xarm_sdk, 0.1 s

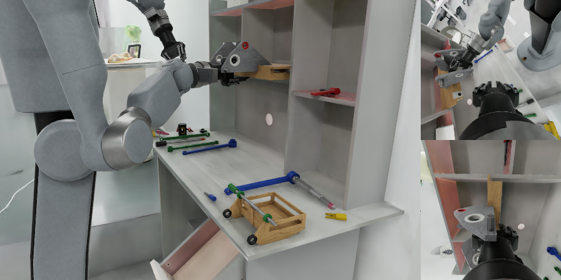R 588 88 331, 97 25 0, 0 0 -100, 41. L 399 213 310, 27 -44 -86, -79 41 -46, 18. Camera 25 -881 410, 38 88 -28, 92 -40 0
right.set_servo_cartesian([587.9, 87.7, 331.3, -89.8, -0.1, -75.6])
right.set_gripper_position(343)
left.set_servo_cartesian([399.3, 212.7, 309.8, -151.8, -13.4, -124.7])
left.set_gripper_position(149)

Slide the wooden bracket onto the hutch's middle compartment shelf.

right.set_servo_cartesian([592.3, 87.7, 331.4, -89.9, -0.1, -75.7])
right.set_gripper_position(0)
left.set_servo_cartesian([399.3, 212.7, 309.8, -151.7, -13.5, -124.8])
left.set_gripper_position(148)
